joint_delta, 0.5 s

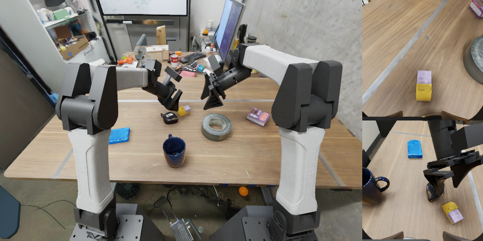R joints 10 125 116 -73 -55 -83, 419 -61 147, -6 82 -57, 99 10 3, 63. L joints -12 121 93 -27 32 35, 480 81 73, 37 -62 -70, -85 -53 2, 62. Camera -61 26 545, 69 2 -73, 2 -100 -1

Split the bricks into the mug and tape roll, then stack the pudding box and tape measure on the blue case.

R503520499478493492499 L501503501498501500501
